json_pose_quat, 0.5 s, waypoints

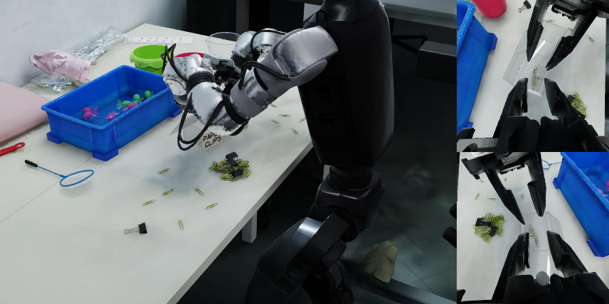R 308 -48 87, 21 73 -64, 95 -30 -2, 30. L 310 -8 89, 9 -60 -79, -99 -16 0, 29. Camera -390 1056 759, 43 -74 -52, -86 -51 0
{"right": {"position": [0.308, -0.048, 0.087], "rotation": [0.258, -0.733, -0.534, -0.334], "gripper": 0.030}, "left": {"position": [0.310, -0.008, 0.089], "rotation": [0.210, 0.721, -0.614, 0.243], "gripper": 0.029}}

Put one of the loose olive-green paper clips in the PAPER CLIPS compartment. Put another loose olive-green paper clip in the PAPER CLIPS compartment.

{"right": {"position": [0.293, -0.177, 0.095], "rotation": [0.130, -0.892, -0.355, -0.249], "gripper": 0.034}, "left": {"position": [0.319, 0.110, 0.080], "rotation": [0.152, 0.723, -0.652, 0.173], "gripper": 0.034}}
